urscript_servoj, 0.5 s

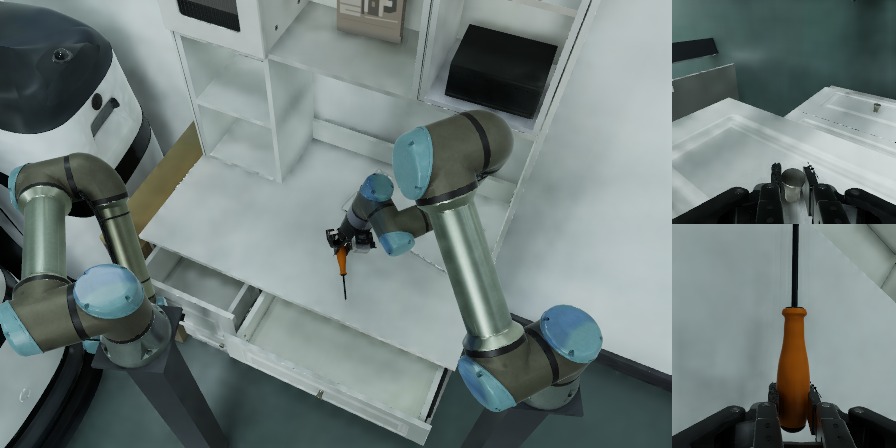R joints 121 -40 114 -174 -76 20, 389 22 75, 1 30 -96, -22 93 29, 24. L joints 115 8 124 -218 -133 38, 240 500 -139, 23 -63 -74, 27 77 -58, 20. Camera -522 -57 1482, 58 6 -81, 10 -99 0
servoj([2.1113, -0.7064, 1.9872, -3.0302, -1.3313, 0.3531]) # right
rq_move(185) # right
servoj([2.0000, 0.1454, 2.1598, -3.8123, -2.3166, 0.6649]) # left
rq_move(197) # left

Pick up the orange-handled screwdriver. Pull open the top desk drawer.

servoj([2.0987, -0.7074, 2.0717, -3.1834, -1.2586, 0.4472]) # right
rq_move(254) # right
servoj([2.0919, 0.1473, 2.1899, -3.7613, -2.3031, 0.7850]) # left
rq_move(255) # left
